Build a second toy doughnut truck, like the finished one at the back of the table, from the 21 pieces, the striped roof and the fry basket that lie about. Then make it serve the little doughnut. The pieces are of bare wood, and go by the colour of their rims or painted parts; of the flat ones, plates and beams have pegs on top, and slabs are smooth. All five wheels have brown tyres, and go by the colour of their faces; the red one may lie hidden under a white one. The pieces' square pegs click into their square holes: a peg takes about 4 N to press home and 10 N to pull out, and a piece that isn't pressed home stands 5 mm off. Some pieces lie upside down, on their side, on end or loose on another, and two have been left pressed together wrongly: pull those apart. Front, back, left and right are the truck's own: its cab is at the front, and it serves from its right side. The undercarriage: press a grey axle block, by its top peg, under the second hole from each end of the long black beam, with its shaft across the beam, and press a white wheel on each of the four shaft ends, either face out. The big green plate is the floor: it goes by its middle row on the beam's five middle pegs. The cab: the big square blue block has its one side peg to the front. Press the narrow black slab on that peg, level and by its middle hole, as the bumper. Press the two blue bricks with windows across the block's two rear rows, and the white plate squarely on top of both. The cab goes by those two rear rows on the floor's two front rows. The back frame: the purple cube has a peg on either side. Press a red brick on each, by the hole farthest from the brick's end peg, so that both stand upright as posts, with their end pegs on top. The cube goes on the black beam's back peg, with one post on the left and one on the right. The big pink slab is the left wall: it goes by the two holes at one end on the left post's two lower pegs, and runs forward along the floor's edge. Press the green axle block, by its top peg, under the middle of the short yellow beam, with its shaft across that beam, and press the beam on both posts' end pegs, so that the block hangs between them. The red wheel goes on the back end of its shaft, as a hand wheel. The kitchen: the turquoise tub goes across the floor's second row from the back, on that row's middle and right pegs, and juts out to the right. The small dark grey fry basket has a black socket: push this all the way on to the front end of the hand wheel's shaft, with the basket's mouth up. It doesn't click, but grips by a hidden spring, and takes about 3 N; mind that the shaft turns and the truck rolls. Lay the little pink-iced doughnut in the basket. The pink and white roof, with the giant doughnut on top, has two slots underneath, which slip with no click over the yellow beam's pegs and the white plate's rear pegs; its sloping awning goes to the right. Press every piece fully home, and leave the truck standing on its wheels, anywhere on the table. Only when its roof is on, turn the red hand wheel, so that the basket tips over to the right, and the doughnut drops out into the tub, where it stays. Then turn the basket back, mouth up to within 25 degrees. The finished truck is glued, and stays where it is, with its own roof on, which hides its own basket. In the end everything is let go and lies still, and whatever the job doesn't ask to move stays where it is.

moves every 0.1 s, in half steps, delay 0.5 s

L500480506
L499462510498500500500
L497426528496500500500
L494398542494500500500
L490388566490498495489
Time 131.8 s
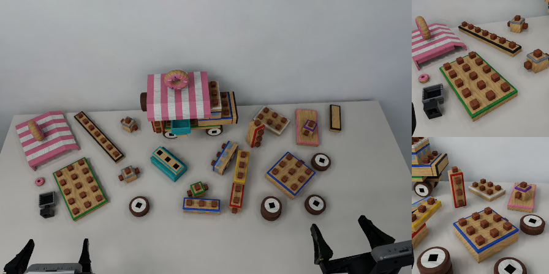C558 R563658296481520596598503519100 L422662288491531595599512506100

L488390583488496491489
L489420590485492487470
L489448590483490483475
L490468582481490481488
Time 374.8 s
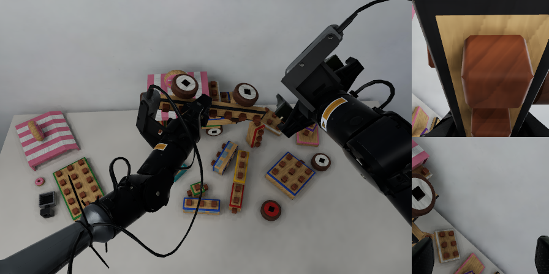C558 R536603340488551585574447542071 L497623349542510590535406494031

R533560524479540525500 L506460508538504536490
R533558524479540525500 L508460508538504536490
R535558522479540525500 L508462506538504534490
R537558520479540525500 L508464506538504534490
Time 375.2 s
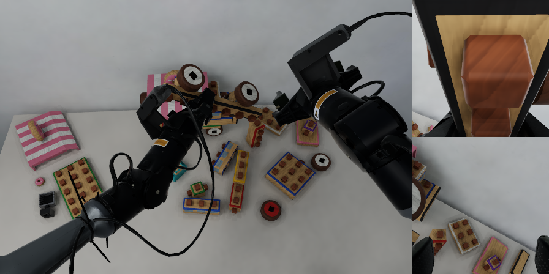C558 R539610345494557582587463532071 L498620350545504589551417478031

R537558518481542525500 L510466505538504534490
R537558518481542523500 L510464503538504534490
R537558516481542523500 L512466501538504534490
R537558514481542523500 L512466501538504534490
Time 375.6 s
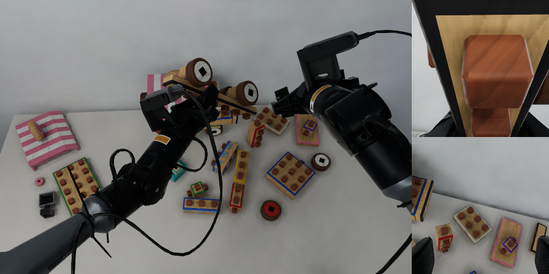C558 R543617349501564576597479516071 L499617351548498588566435462031

R539558512481544523500 L512468499540504534490
R540558510483544521500 L512470499540506534490
R542558508483544521500 L514472497538506532490
R542558508483544521500 L514472495538506532490
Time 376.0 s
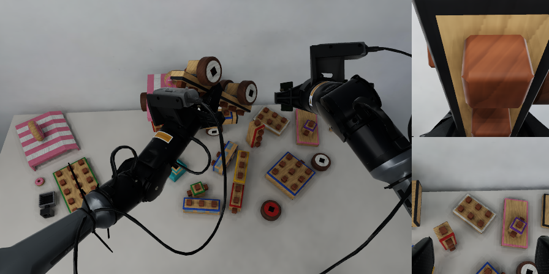C558 R547625354508572569600497492071 L501614351553493584577461449031

R542558506483544519500 L516474493538506532490
R542558504483546519500 L516476493538506532490
R542560502483546517500 L516478493540508530490
R542562500483546517500 L516480493540508530490
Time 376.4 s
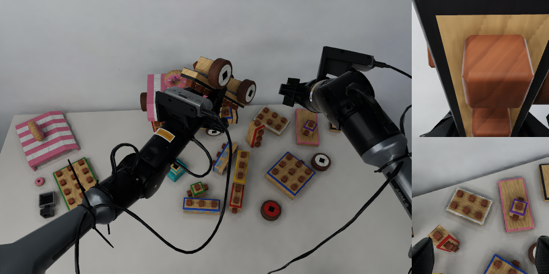C558 R552631357512577563596508472071 L503612351558490581580485441031

R544572498481546517500 L517482491538508530490
R546582496479546515500 L517484489538508530490
R544592492477542511500 L515486489535508528490
R541598488476536509500 L513486491533508524490
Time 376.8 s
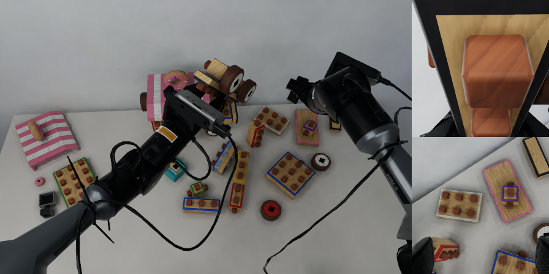C558 R557639359517582554584517449071 L506611350564488576577513438031

R537594484476530507500 L512488493529506520490
R535598478476526503500 L510488493527506517490
R535598474476522501500 L511490491525506517490
R533600474476520501500 L511490491525506517490
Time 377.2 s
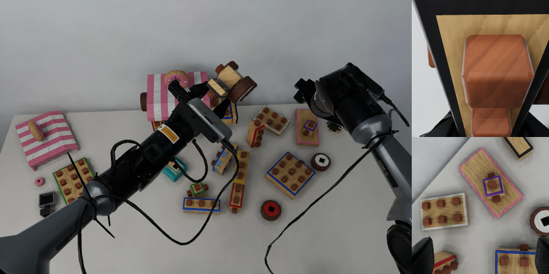C558 R563649361520587544567520429071 L509611348570487570568540439031

R527576479482514501500 L506488494517506511490
R523570477482514501500 L506490494518506509490
R523566475484514501500 L506490494518506509490
R523566473482512499500 L506492494518506509490
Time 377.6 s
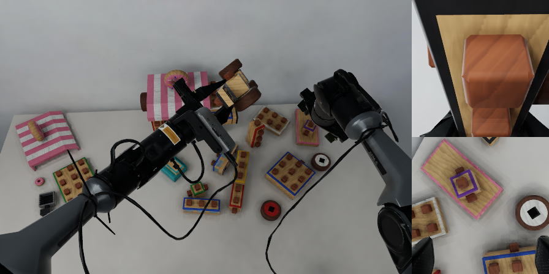C558 R568662360523592532555514418071 L511611347574488566560557443031

R521562473484510499500 L506492494516506509490
R519552475484510499500 L504490496514504505490
R515536479488506499500 L502488498510502501490
R515532481490506499500 L502488498510504503490
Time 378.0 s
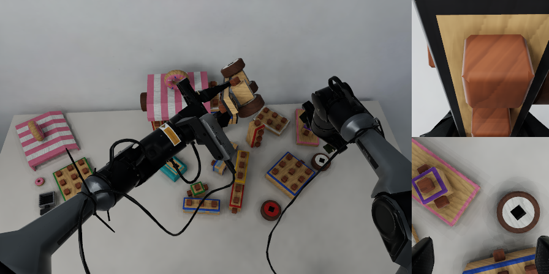C558 R571673358524594523548509413071 L512612346577489562552567447031

R513532481490504499500 L504490496512504505490
R513534481490504499500 L504492496512504505490
R513534481490504499500 L504492496514504505490
R515534481490504499500 L504492496512504505490
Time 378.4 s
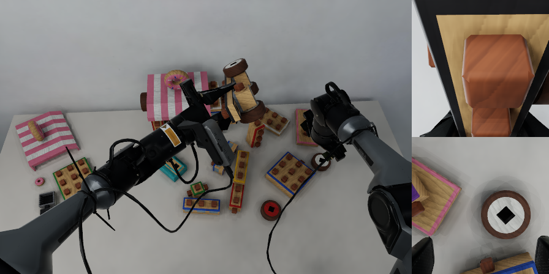C558 R573679356525595517543505410071 L513613345579490560546574451031

R515532481490504497500 L504492496512506505490
R513528481490502497500 L502490496510504503490
R511522481490502497500 L500488498506504500490
R511518483492500498500 L500488500
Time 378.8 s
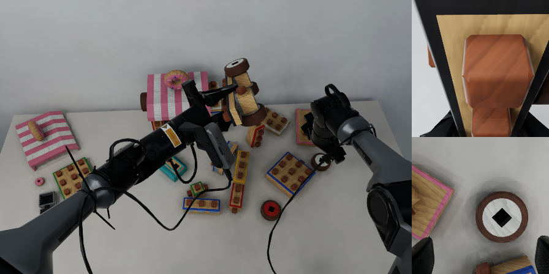C558 R574682356525596516541504409071 L514614344581491558541579455031

R511516485492500498500 L500486500
R511516485492500498500 L500486500500502494490
R511514485492500498500 L498486502500500492490
R511514485492500498500 L498486502500500492490
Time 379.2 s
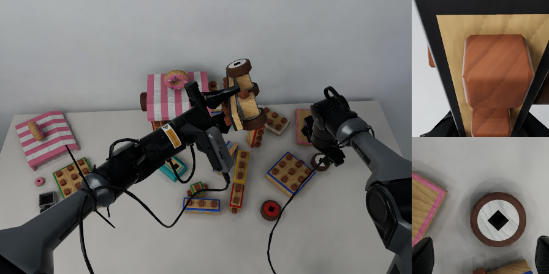C558 R574684355525596514540503409071 L514614344583492556536583458031

R511514485492500498500 L500486502500500494490
R511514485492500498500 L500488502500502494490
R511514485492500498500 L500488500498502494490
R509512486492502498500 L500488500498500492490
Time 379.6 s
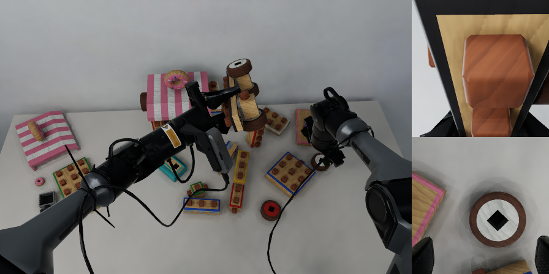C558 R574685355525596514540503409071 L514614344583492556536584458031

R507508488 L498486500498500492490
R504504492 L498486502500500494490
R502500494 L498488502500502494490
R502500494 L500488500500502494490
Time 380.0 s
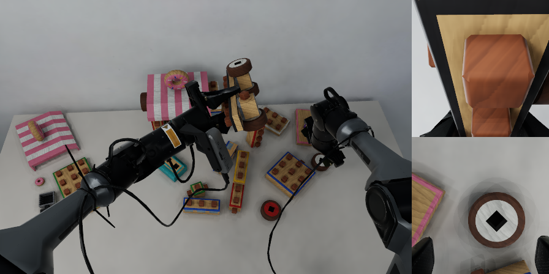C558 R575686355525596513540502408071 L514614344583492556536584459031

R502500494 L500488500498502494490
R504500494 L500488500498500494490
R504500494 L500488500498500494490
R502500494 L500488500500500494490
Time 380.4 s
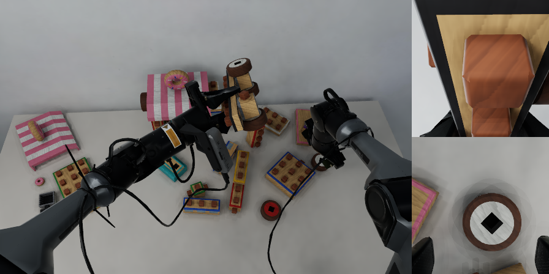C558 R575686354525596512540501408071 L514614344583492556536584459031

R502500494 L498488502500500494490
R502500494 L498488502498500494490
R502500494 L498488502498500492490
R502500494 L500488500498502492490
R502500496 L500488500498502494490
R502500496 L500488500498502492490
R502500496 L500488500498500492490
R504508496 L502496496510504505490
R506516498 L506504492521508515490
R506514498 L511510487531512524490
R504510500 L511514485535514528490
R502504502 L509516484535514528490
L509518484535514528490
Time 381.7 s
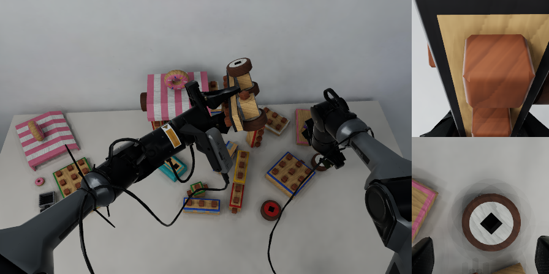C558 R575686354525596512540501408071 L514614344583492555535584459031

L507520484535514528490
L507522484535516528490
L503524486535516528490
L503526486535516528490
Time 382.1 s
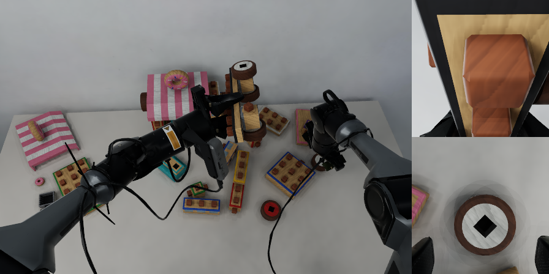C558 R576688353526596510539499408071 L516619341588498547515596475031

L501528486535518528490
L499530486533518528490
L495532488533518528490
L495534488532518530490
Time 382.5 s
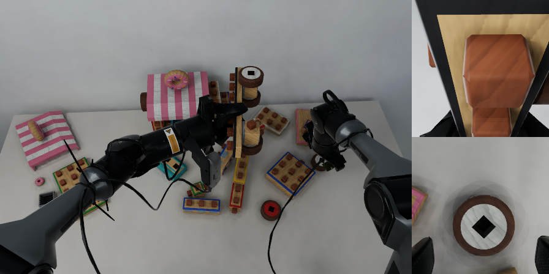C558 R576688353526596510540499408071 L517623338591505540498600491031

L495548484525520527490
L495556480517522523490
L495548482509518517490
L497542482500512508490
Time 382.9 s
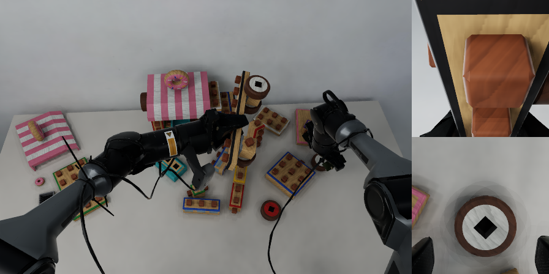C558 R576688353526596510540499408071 L517629335593515532481597512031

L499538484492508504490
L501536484488506499490
L501532486488504499490
L499528488488504499490
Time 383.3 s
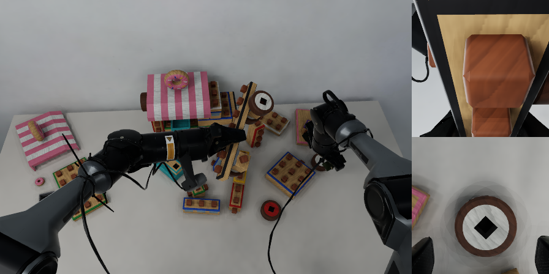C558 R576688353526596510540499408071 L516637332594525524469591527031

L498518492490502497490
L500516492490502497490
L498516494490502497490
L498518492490502497490
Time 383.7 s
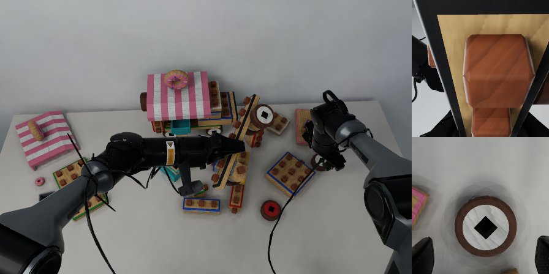C558 R576688353526596510540499408071 L516643329594528519468591526031

L498520492488502497490
L498516494490500497490
L498510496492500498490
L498504498494498498490
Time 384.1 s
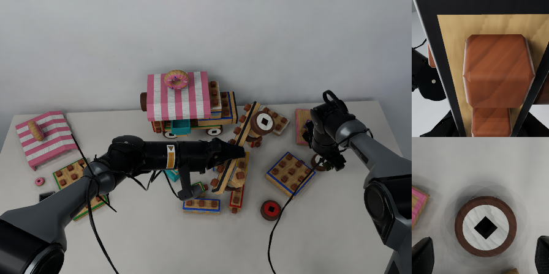C558 R576688353526596510540499408071 L516645328594529516468591525031

hold
hold
hold
hold
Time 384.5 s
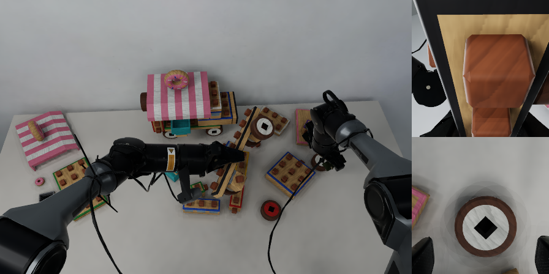C558 R576688353526596510540499408071 L516647327595529514468592523031

hold
hold
hold
hold
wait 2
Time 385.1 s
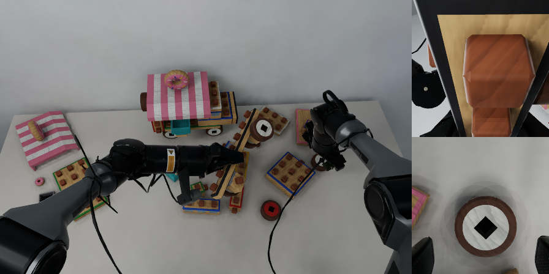C558 R576688353526596510540499408071 L516648327594530514468592522031

hold
hold
R502504500 L496508498498500502490
R506510502 L492514494496500502490
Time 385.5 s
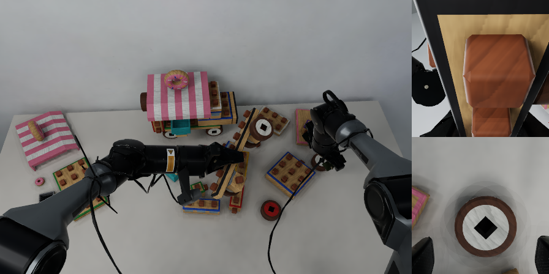C558 R576688353526596510540499408071 L516648327595529515469593521031

R508520502 L488516493492498502490
R512528503 L486514493492498502490
R510532505 L492506496
R510532507 L496500498
R508528506 L500496498
R506522504 L500496498
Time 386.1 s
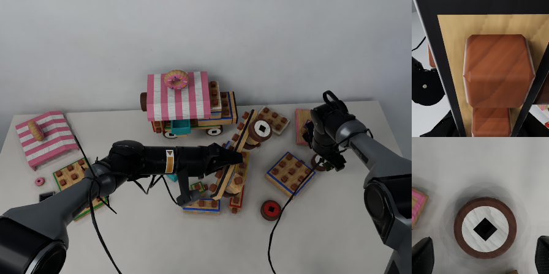C558 R577690354526596510540499408071 L515650326594530514468593517031

R504516502 L500496498
R502512502 L500494498
R502506502 L500496498
L500496498
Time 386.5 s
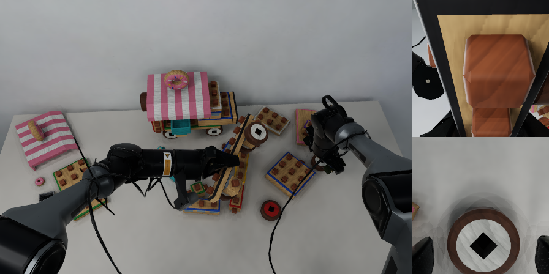C558 R578696354526596510540499408071 L514651326594530514468593515031

R500500502500500500460 L500496498
R500500502500500500460 L500494498
R500500502500500500460 L500496498
R500498502500500500460 L500496498
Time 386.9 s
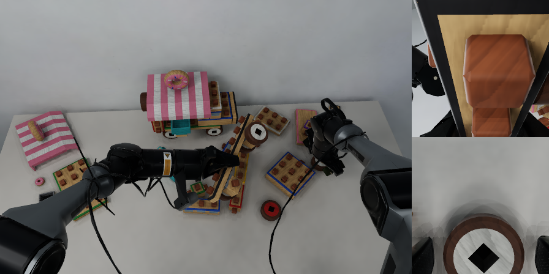C558 R578697354526596510540499408071 L514651326594530514468593515031

R500498502500500500460 L500496498
R500500502500500500460 L500496498
L500496498
L500496498
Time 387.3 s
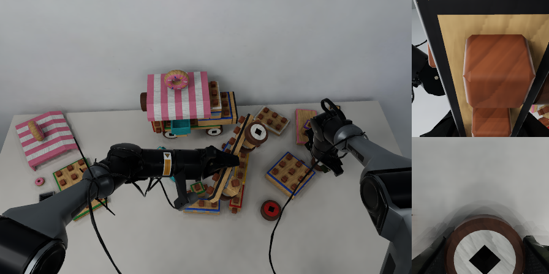C558 R579698354526596510540499408051 L514651326594530514468593515031

L500496498
L500496498
R500488502 L500496498
R500478502 L500496498
R500454492
R503430482
R504418462502500500490
R505418446504500500490
R504426432
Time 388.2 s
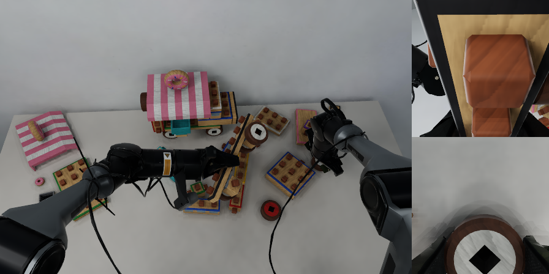C558 R579697355526596511540499408051 L514651326594530514468593515031

R490432431502490502490
R477432435502480504490
R469440446502476504490
R452446461502468504490
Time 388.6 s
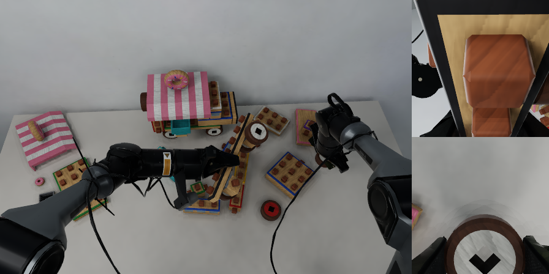C558 R579686352526596513539502408051 L514650326594530514468593515031

R439450473502460506490
R431452480504452506490
R427452482504450506490
R427452480504448504490
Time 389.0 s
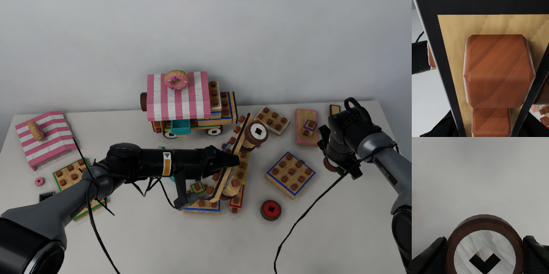C558 R578676342524595517545505411051 L514650326594530514468593515031

R427452478504448504490
R429450476506450504490
R431448476508450504490
R431446474508450504490
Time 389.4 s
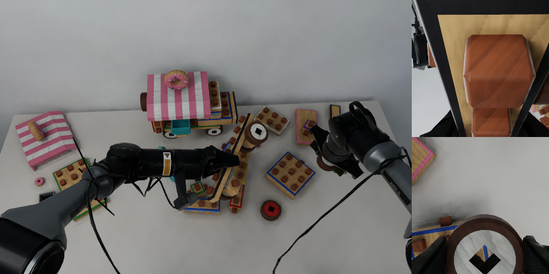C558 R569668340517595525564509423051 L514650326594530514468593515031

R431446472508448504490
R433446470510448505490
R433444470512448505490
R436442469514450505490
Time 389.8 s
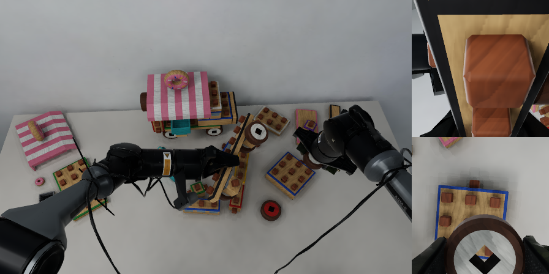C558 R557660336506595531583512446051 L514650326594530514468593515031

R436442465514450505490
R436442463514450505490
R436444461514450503490
R430446456516450505490
